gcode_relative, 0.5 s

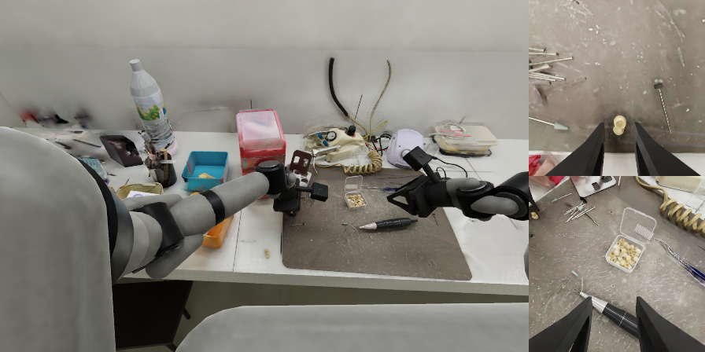R 483 -271 141, 56 43 -71, 61 -79 0, 35. L 530 -23 20, 6 -25 -97, -98 15 -10, 23. Base. Camera 65 60 647, 70 0 -72, -1 -100 -1

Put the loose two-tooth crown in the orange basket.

T1 G91 G1 X0.0 Y0.0 Z0.0 A0.0 B0.0 C0.0 S35.8
T2 G91 G1 X0.8 Y-1.8 Z-5.6 A-0.1 B-0.2 C0.1 S1.2
